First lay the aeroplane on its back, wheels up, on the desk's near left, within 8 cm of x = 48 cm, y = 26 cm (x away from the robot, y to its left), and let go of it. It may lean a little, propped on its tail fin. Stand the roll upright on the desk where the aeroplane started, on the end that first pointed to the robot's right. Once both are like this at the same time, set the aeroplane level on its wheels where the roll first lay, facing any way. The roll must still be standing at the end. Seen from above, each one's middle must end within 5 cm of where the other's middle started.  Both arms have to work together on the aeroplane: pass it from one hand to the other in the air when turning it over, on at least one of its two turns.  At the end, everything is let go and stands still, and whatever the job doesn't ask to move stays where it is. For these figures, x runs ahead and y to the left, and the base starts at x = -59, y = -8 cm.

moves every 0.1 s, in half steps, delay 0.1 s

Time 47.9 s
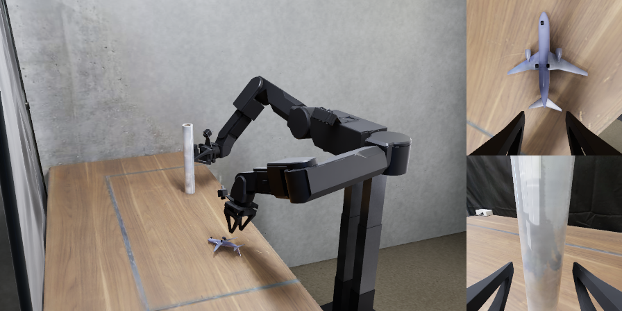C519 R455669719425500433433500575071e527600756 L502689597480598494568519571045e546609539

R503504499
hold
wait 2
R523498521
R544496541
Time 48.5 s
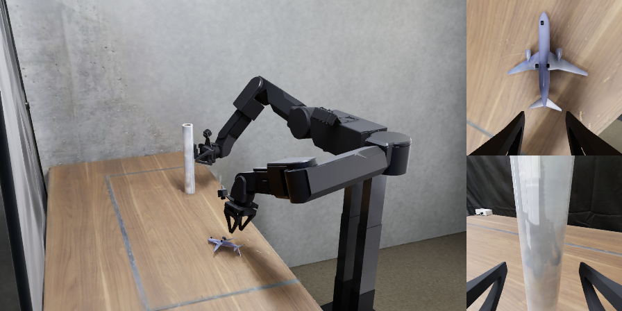C519 R455669719425500434434500575079e527600756 L502689597480598494568519571045e546609539

R557506552505500496500
R543512531503498495500
R546482528
R558444536
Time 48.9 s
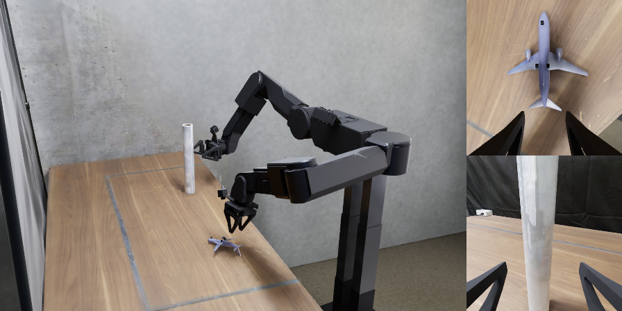C519 R463666728425497434434499575079e527594754 L502689597480598494568519571045e546609539

R542456533506500496500
R517490511506500496500
R510518489498498495500
R510518489496498495500
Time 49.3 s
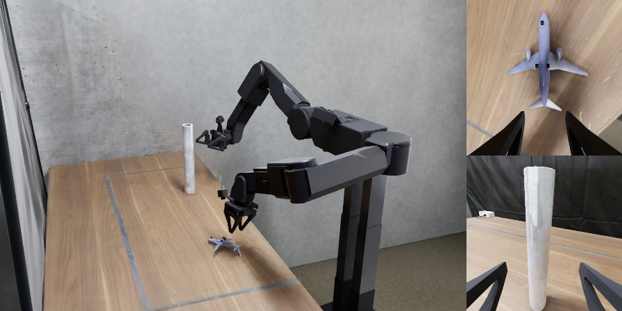C519 R468658733425499434434497575079e529585751 L502689597480598494568519571045e546609539

R508514493
R507514495
R506512496
R504506497
